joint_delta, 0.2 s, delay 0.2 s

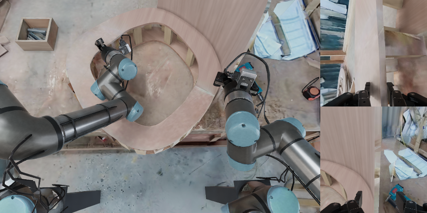R joints 109 -110 134 -166 -120 -158, 434 -304 348, 80 -25 -55, -30 -95 0, 61. L joints 44 -56 101 -147 -29 -166, 706 236 144, 70 52 -49, -39 -29 -87, 31. Camera 80 -16 999, 34 -3 -94, -3 -100 2

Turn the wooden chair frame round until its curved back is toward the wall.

R500500500500500500501 L500500500500500500483
